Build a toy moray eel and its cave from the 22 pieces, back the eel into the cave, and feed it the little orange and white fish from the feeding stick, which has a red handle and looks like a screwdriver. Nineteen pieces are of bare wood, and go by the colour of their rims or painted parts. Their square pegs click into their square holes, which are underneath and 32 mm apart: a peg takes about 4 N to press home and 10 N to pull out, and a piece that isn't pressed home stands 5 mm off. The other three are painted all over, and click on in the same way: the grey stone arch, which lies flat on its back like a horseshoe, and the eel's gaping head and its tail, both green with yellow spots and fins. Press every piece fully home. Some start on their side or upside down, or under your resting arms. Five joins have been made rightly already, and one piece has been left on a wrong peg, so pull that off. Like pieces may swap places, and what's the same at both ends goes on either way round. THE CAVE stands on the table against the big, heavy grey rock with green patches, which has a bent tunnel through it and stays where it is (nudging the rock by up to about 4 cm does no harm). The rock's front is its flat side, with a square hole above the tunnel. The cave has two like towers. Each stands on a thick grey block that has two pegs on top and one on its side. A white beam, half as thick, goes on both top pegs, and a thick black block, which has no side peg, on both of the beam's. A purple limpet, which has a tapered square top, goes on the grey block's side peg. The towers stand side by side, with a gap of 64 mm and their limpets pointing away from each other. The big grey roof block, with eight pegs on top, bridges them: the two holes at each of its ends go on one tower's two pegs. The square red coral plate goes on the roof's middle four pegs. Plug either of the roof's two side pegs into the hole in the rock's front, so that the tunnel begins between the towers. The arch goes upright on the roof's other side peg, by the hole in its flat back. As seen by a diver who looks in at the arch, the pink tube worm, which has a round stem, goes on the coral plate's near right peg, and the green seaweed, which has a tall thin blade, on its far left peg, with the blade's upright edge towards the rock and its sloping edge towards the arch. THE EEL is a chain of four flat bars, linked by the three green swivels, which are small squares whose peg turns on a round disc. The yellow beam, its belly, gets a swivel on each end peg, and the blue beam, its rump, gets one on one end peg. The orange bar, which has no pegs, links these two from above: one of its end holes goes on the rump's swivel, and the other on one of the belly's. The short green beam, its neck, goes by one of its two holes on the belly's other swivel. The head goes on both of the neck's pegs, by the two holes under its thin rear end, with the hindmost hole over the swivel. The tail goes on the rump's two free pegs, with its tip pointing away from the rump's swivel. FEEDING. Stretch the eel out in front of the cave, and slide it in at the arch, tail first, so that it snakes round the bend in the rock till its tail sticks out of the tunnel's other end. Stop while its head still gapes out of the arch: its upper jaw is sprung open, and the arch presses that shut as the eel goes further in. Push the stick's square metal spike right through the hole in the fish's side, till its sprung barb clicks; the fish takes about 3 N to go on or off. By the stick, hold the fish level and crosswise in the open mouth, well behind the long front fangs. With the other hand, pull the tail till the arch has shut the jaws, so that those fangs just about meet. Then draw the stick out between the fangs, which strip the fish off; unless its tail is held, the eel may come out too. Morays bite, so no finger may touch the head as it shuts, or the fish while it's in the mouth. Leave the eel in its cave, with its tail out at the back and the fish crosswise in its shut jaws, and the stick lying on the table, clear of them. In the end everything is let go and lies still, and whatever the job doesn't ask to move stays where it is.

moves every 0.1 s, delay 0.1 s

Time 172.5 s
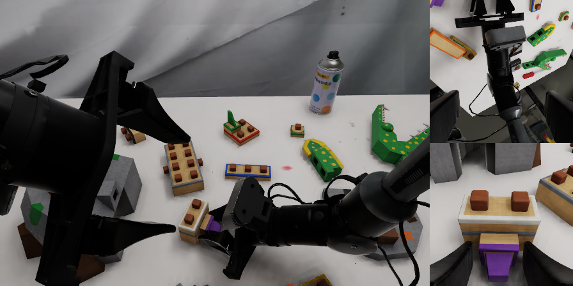C543 R496610316417548528532500595043 L493547292557576530515454587075

hold
hold
hold
R506496497 L498503509503502504481
R512493495 L495507518507504508481
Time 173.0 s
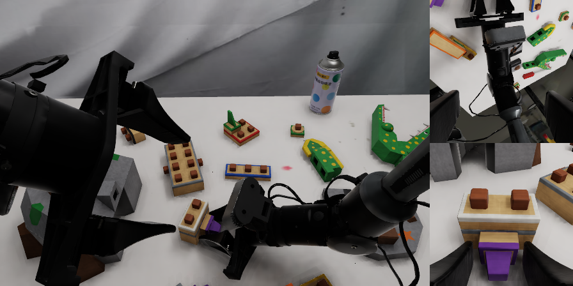C543 R496610316417548528532500595043 L493547292557576530516454587071

R520488491 L490512529511508513490
R525485487 L488515536513511515500
R521486487 L485515539513513517500
R515489489 L484516539513513517500
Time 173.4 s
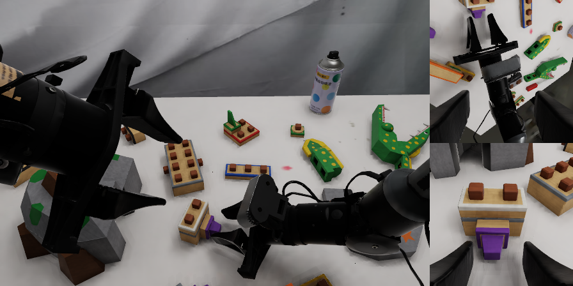C543 R502607315418549530533499594043 L489551301550580534528448581057

R507491492 L489511528509510512500
R502493493 L487511527509511512500
R500495494 L485512531509512513500
R500496494 L488509526507510511500
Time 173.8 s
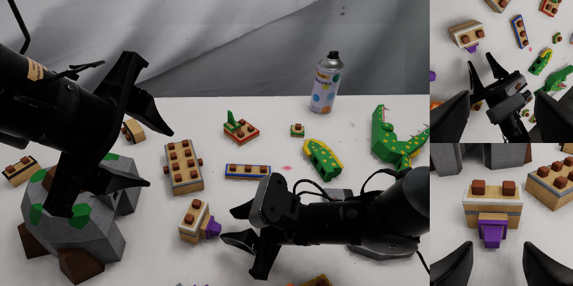C543 R505606314418549529533499594043 L483556311541583537548446569057

R500495495 L485510527507511512500
R500495495 L482512529507512514500
R499496496 L484510525506510512500
R499498497 L482512526506512512500
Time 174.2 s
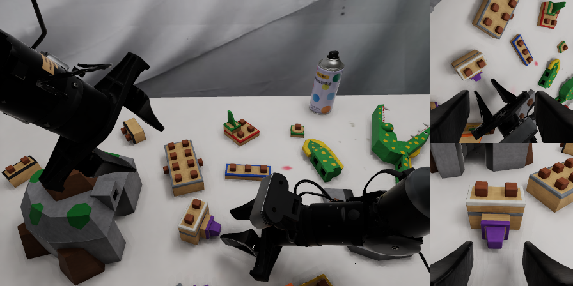C543 R505605313417548529533499595043 L478560318535586538560448561057

L479513528506513513500
L482511524505512511500
L480512524504512512500
L476513526504514513500
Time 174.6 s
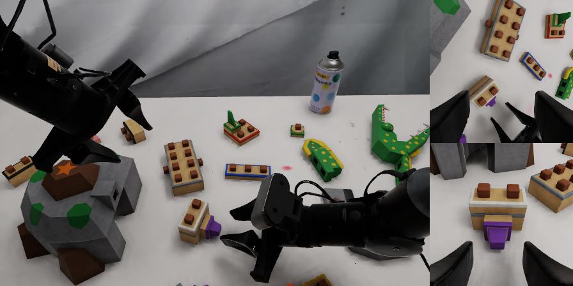C543 R505605313417548529532500595043 L471564326529588538573454551057

L479511523504512511500
L476512523503513511500
L474513524503514512500
L477511522503513511500
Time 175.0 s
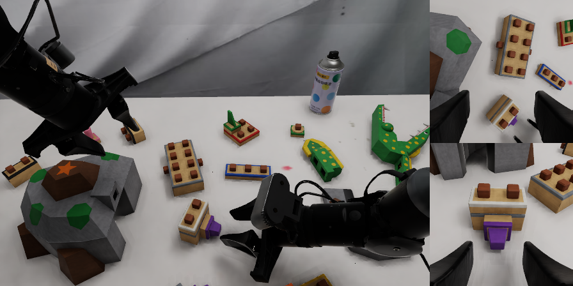C543 R505605313417548529532500595043 L463568332523590537584462539057

L475513521502514511500
L471514522502515511500
L473512520501514510500
L471513520501515510500
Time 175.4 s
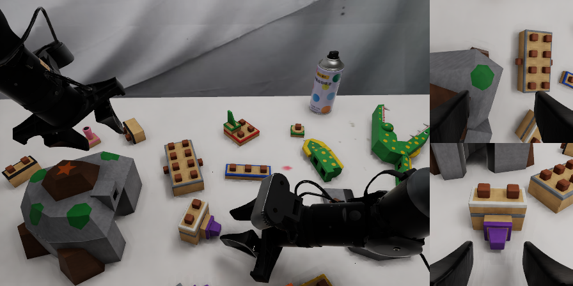C543 R505605313417548529532500595043 L454573339518592536593472525057

L469514520501516511500
L472512517501514510500
L470513517500515509500
L467514517499516509500
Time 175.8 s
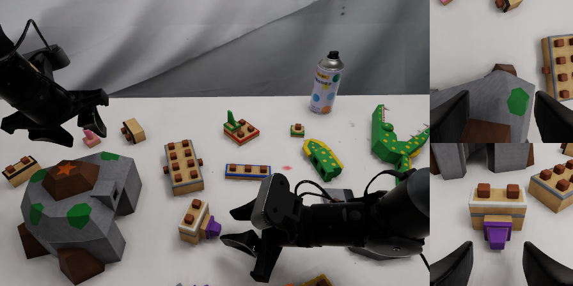C543 R505605313417548529532500595043 L444577344514593534598482510057

L469513515499515508500
L468514514499515508500
L466514513499516508500
L468513512499516507500
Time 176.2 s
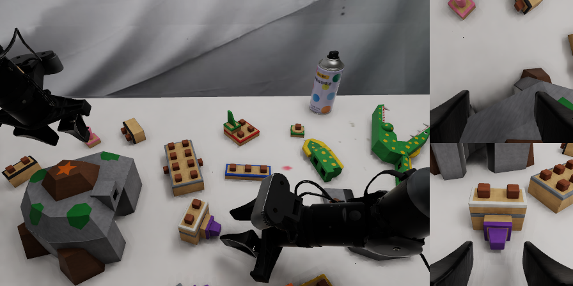C543 R505605313417548529532500595043 L433582348511595530599490494057

L465514511499516507500
L463515510498517507500
L466514509498516506500
L464514508498517506500
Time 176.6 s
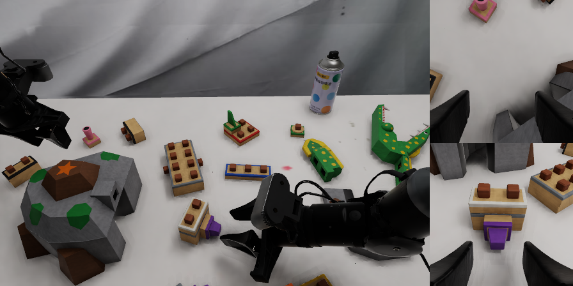C543 R505605313417548529532500595043 L421587351510596527597496477057

L463515507498517506500
L464514506498516505500
L463515504497517504500
L463515503497517504500
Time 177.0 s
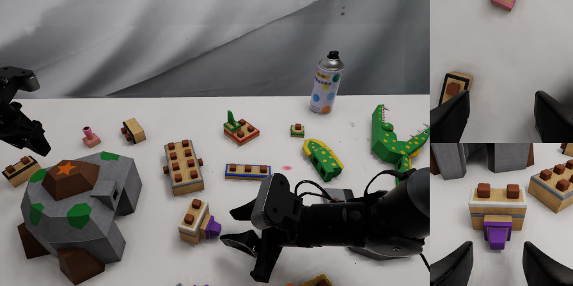C543 R505605313417548529532500595043 L409591352509597523592501461057

L465514502497516504500
L476510501498511502500
L482510500499510501500
L485510500499509501500
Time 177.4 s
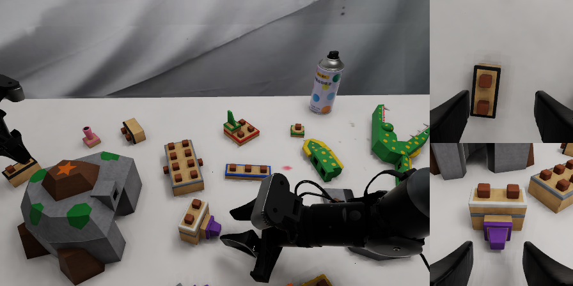C543 R505605313417548529532500595043 L398596352509598519584503447057

L485510501499508501500
L487509502499507500500
L489508501499506500500
L492506501499504500500
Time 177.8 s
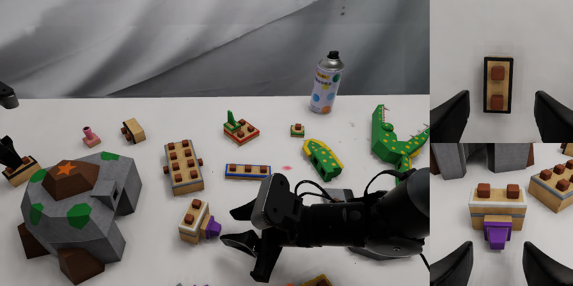C543 R505605313417548529532500595043 L393598352509598518581503441057

L497507502
L500508503
L502509503
L502509504
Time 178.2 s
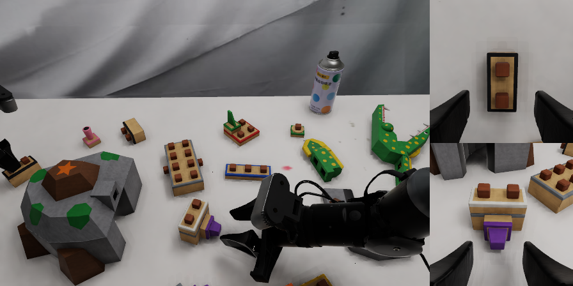C543 R505605313417548529532500595043 L392600352510598516579502439057

L502507503
L501506503
L501504503
L502504502
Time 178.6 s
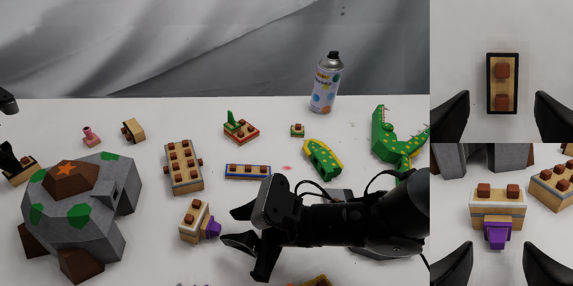C543 R505605313417548529532500595043 L392602352510598516580502439057

L502504502
L502504502
L501503502
L501502501
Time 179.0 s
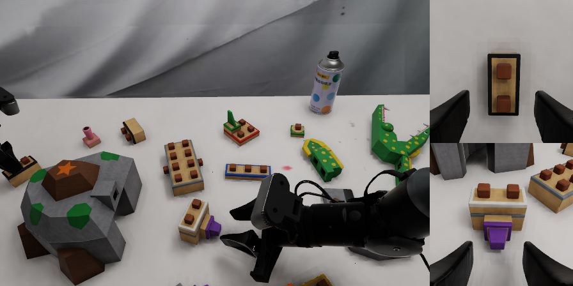C543 R505605313417548529532500595043 L392602352510598516579502439057

hold
hold
hold
L503507503
L504512504
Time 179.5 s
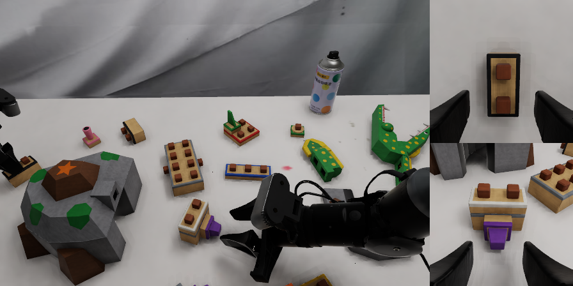C543 R505605313417548529532500595043 L392603353510598516579502439057

L504512504
L505513502
L504512501
L504511501
